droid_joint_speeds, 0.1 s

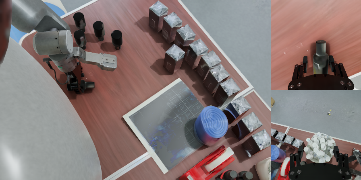R joints -1 8 26 -115 -26 52 61, 467 -327 315, 79 23 -57, 27 -96 -2, 69. L joints -26 65 87 -109 -79 38 32, 195 259 30, 9 -4 -99, -51 -86 -1, 48. Camera 125 -184 974, 20 32 -93, 85 -53 0

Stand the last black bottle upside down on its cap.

[0.00, 0.00, 0.00, 0.00, 0.00, 0.00, 0.00, 0.00, 0.30, 0.32, 0.18, -0.05, 0.70, -1.07, -0.33, 0.30]
